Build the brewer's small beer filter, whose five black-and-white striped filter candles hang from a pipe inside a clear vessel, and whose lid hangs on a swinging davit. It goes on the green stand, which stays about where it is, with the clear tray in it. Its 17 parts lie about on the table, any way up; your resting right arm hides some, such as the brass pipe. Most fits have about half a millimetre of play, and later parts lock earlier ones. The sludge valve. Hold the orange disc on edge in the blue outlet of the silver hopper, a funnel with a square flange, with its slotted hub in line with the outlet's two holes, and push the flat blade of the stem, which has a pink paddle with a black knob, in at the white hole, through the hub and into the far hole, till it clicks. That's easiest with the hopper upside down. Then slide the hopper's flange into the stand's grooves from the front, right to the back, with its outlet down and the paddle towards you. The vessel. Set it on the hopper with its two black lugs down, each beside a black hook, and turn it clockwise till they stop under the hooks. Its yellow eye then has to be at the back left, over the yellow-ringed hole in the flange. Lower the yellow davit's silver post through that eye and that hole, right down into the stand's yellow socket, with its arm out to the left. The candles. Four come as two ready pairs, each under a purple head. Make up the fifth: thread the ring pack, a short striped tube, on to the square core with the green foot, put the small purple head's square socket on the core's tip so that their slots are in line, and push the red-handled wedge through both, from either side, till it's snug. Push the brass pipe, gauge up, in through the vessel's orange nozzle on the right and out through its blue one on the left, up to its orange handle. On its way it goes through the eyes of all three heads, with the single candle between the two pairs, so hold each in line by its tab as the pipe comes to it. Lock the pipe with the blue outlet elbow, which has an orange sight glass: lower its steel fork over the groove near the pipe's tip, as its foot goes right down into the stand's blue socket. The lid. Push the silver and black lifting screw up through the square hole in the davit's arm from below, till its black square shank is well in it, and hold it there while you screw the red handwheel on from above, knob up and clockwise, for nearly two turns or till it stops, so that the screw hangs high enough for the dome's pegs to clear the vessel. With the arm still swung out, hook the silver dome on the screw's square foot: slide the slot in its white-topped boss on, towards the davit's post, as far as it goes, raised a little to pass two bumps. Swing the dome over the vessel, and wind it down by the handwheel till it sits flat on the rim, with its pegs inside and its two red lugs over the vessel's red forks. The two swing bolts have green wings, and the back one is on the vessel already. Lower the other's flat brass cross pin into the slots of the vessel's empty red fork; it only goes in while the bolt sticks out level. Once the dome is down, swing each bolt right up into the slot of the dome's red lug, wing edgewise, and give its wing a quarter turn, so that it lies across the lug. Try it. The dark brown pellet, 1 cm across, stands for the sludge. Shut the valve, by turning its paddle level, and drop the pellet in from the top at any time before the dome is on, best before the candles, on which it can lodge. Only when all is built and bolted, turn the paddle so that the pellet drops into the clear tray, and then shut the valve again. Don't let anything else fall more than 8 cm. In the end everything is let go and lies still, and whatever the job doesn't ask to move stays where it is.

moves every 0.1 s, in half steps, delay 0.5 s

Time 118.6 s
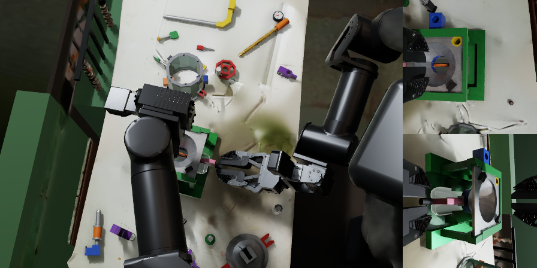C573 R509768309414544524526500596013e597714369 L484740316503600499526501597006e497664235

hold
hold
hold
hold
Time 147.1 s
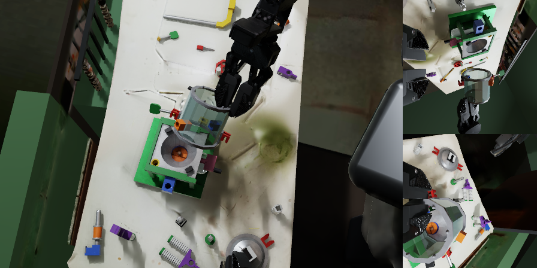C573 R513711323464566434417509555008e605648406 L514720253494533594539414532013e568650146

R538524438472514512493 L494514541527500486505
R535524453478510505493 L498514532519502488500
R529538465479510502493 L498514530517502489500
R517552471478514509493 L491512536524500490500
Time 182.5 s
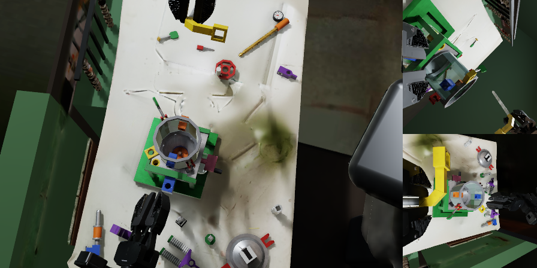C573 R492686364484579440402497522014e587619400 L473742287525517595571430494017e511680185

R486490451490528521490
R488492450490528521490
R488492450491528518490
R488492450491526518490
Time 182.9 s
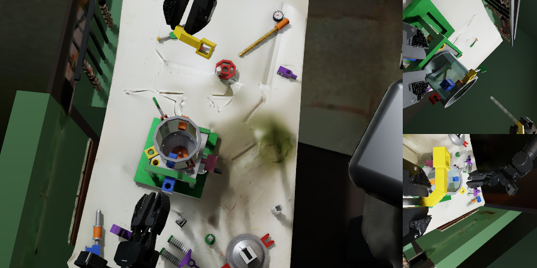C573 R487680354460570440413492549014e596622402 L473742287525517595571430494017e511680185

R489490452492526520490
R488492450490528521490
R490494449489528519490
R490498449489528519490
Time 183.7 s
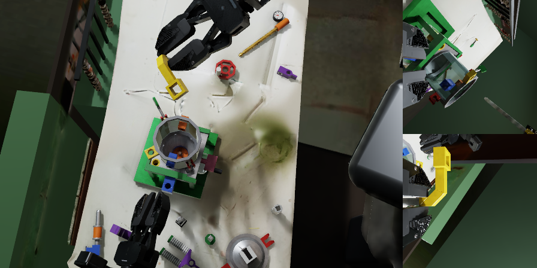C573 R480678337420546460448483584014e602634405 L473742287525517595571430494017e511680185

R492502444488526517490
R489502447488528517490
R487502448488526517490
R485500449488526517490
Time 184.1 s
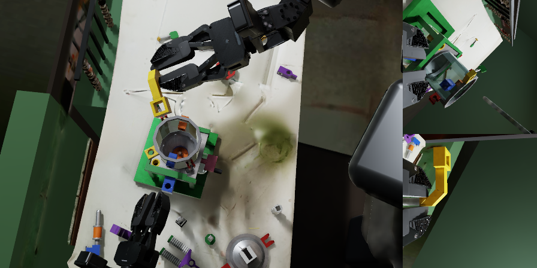C573 R476677329408531478472483594014e590627402 L473742287525517595571430494017e511680185

R482500455486522516490
R490498467492516511490
R489498488490528512490e580910455
R486488494488534515490e595904373
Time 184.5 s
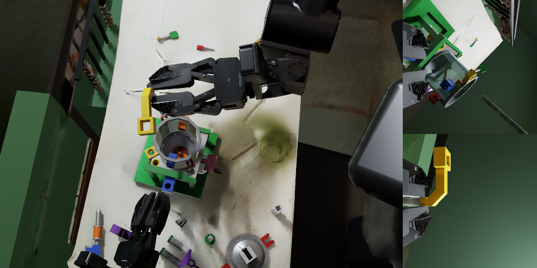C573 R474677320402517498496487599014e563628394 L473742287525517595571430494017e511680185

R478494527487546514490e591836353
R472518568488550506490e596752371
R476542580489544496490e585662403
R490546546492524493490e552574449
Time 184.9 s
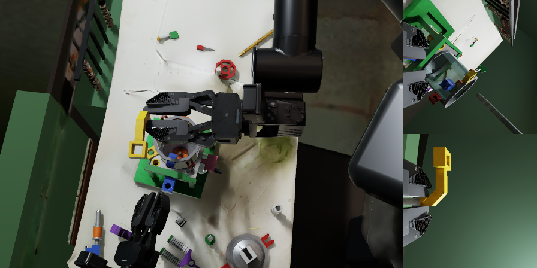C573 R473678308400509505504492600014e551655386 L473742287525517595571430494017e511680185

R496514509496508500490
R497508499
R497506499499504503490e522528473
R498510496e529534465
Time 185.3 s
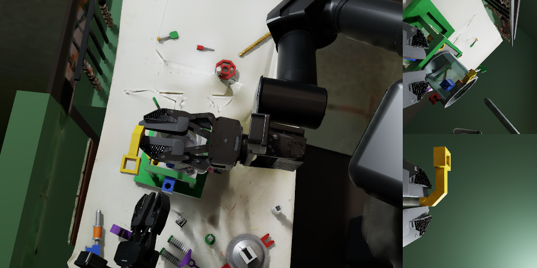C573 R471676305402499519519497598014e558698371 L473742287525517595571430494017e511680185

R499510503
R498500505
R497492504e506508490
R497494504e506508490
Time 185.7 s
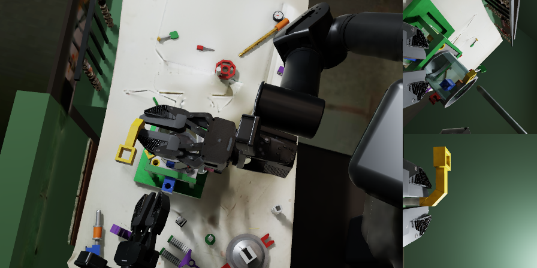C573 R470681307403501526526499597014e565707364 L473742287525517595571430494017e511680185

R498494505
R500492504
R500492504
R499492503
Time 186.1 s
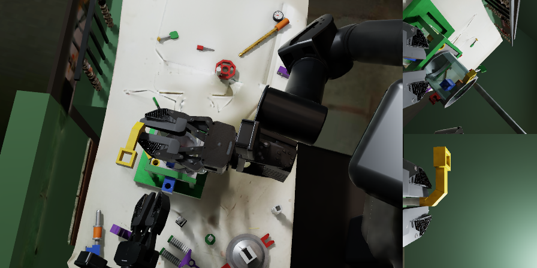C573 R470683307403501526526499597014e568711360 L473742287525517595571430494017e511680185

R499492503
R499492503
R499492503
R499492503
R499492503
R499494503
R499496503
R499496503
R501496502
R500496500
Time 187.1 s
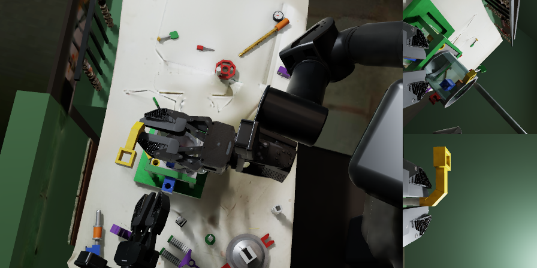C573 R470683307404501526526499596014e569712359 L473742287525517595571430494017e511680185

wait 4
R499504503
R497510504
R496518502e529518485
R500518500e531524477
R503520501
R501512502
R500510500
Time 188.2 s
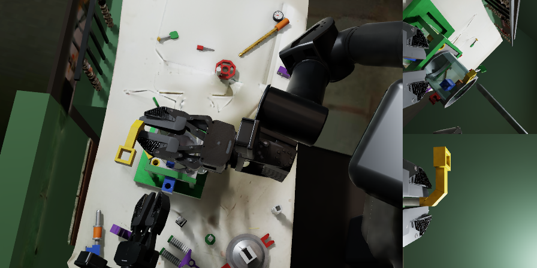C573 R470682308404500527527500596014e569712359 L473742287525517595571430494017e511680185

R500510500e513508491
R501508497e511508490
R502506499
hold
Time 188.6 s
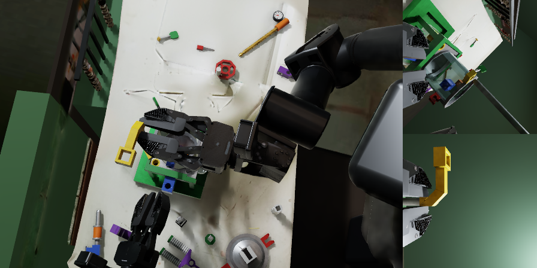C573 R469684308404500527527500596014e573715357 L473742287525517595571430494017e511680185

hold
R502504499
R502506499
R501506497
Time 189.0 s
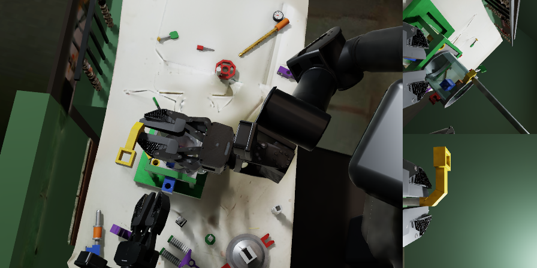C573 R469685308404501527527500596014e574716356 L473742287525517595571430494017e511680185

R501510497e518510486
R501514497e520512486
R502516499
R498512501
R498516501
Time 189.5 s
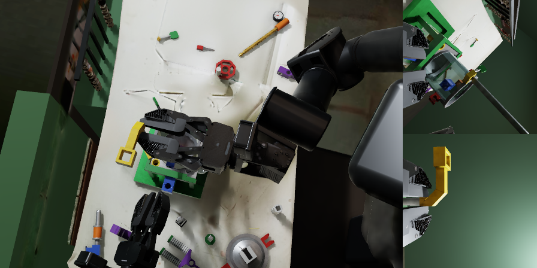C573 R470685308404501527527500596014e575716356 L473742287525517595571430494017e511680185

R500522500
R501524497
R501520497
R499518498
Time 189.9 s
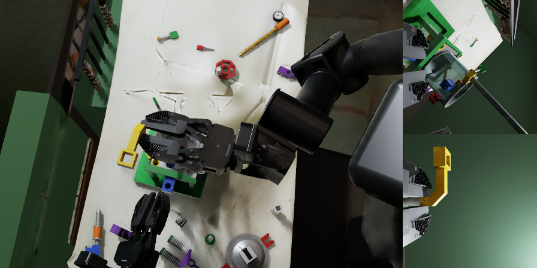C573 R470687307404501527527500596014e577717354 L473742287525517595571430494017e511680185

R499520498
R500518500
R502518499
R502520499
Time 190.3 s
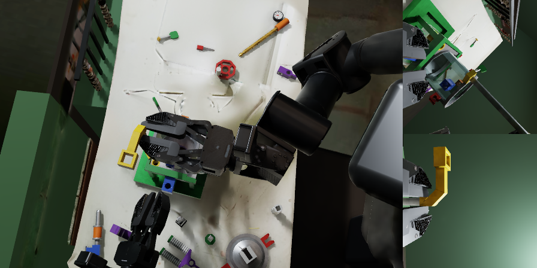C573 R470689308404501527527500596014e579717355 L473742287525517595571430494017e511680185

R499520498
R499520498
R499520498
R502520499
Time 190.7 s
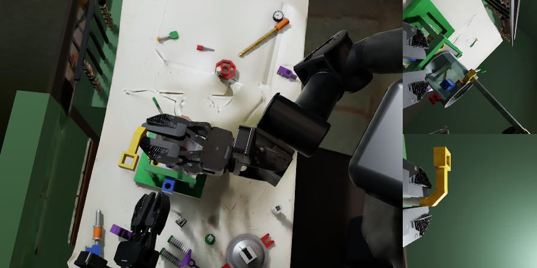C573 R470692308404501527527500596014e580718355 L473742287525517595571430494017e511680185

R502518499
R499520498
R499520498
R502520499
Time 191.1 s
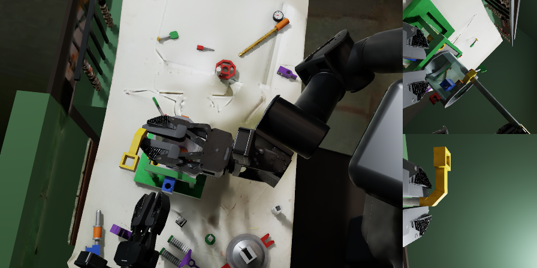C573 R470694308404500527527500596014e581718356 L473742287525517595571430494017e511680185

R502518499
R500520500
R499520498
R501520497e498496510
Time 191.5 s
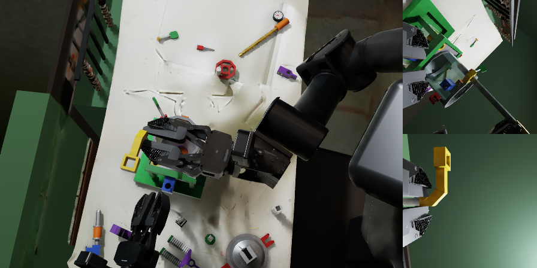C573 R469697308404501527527500596014e582718356 L473742287525517595571430494017e511680185

R502518499e496496511
R500516500
R500518500
R499516498
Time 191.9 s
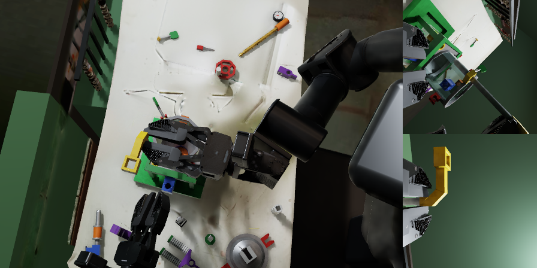C573 R469699308404501527527500596014e583718356 L473742287525517595571430494017e511680185

R499518498
R500520500
R502520499
R502520499
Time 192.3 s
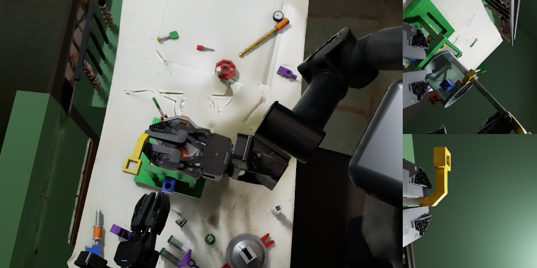C573 R470702308404501527527501596014e583717357 L473742287525517595571430494017e511680185

R501520497
R502518499
R502512499e495496507
R500508500e493496508
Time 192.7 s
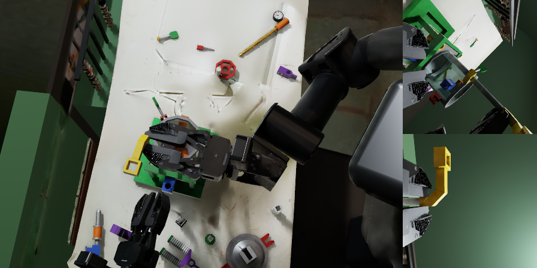C573 R469704308404501527527500596014e584718357 L473742287525517595571430494017e511680185

R497504499
hold
hold
hold
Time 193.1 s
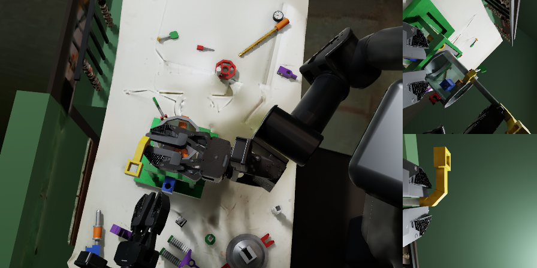C573 R470707308404501527527500596014e584718357 L473742287525517595571430494017e511680185

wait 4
R500506500499500503490
R497512499
R499512498
R500510500
R502510499
R502508499
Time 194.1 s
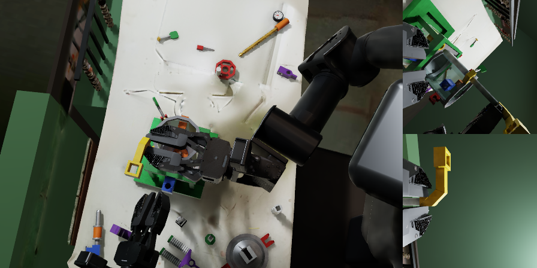C573 R469708307404501527527500596014e583717358 L473742287525517595571430494017e511680185

R502506499e496496506
Re496496506
hold
hold
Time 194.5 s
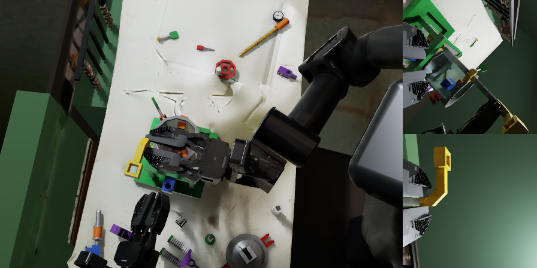C573 R469709308404500527527501596014e584717358 L473742287525517595571430494017e511680185

hold
R498502501
R497504499
R499506498
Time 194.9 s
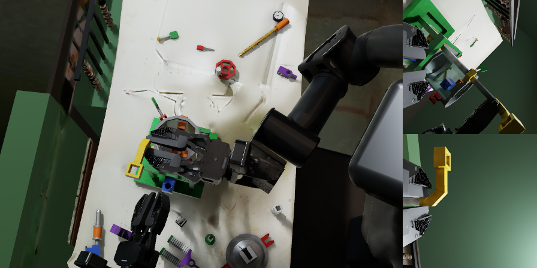C573 R469710307404500527527501596014e583717359 L473742287525517595571430494017e511680185

R499506498
R499506498
R500508500
R500510500
R500512500
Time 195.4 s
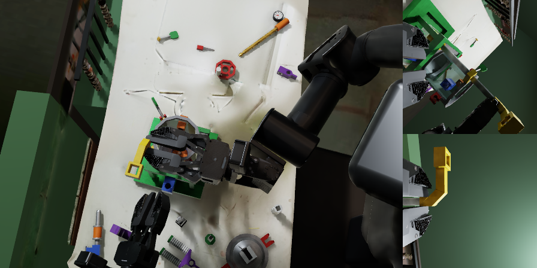C573 R469711308404500527527501596014e583717359 L473742287525517595571430494017e511680185

R502512499
R501512497
R501516497
R501518497e496496506
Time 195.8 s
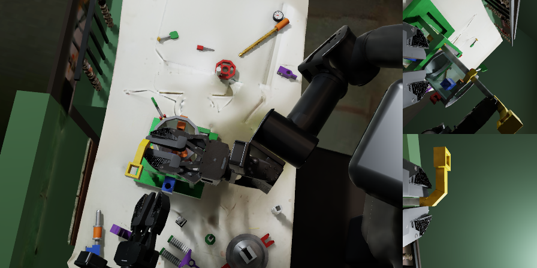C573 R469711308404500527527501596014e583717359 L473742287525517595571430494017e511680185

R501516497e496496506
R501516497
R502512499
R502512499
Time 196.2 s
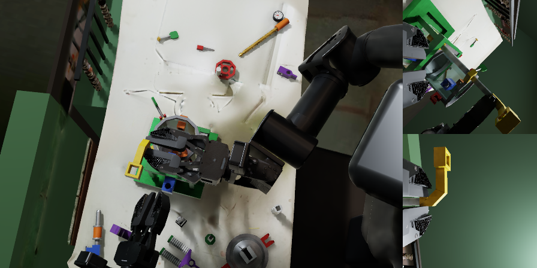C573 R469713308404499527527501596014e584717359 L473742287525517595571430494017e511680185

R502514499
R502516499
R501512497
R501506497
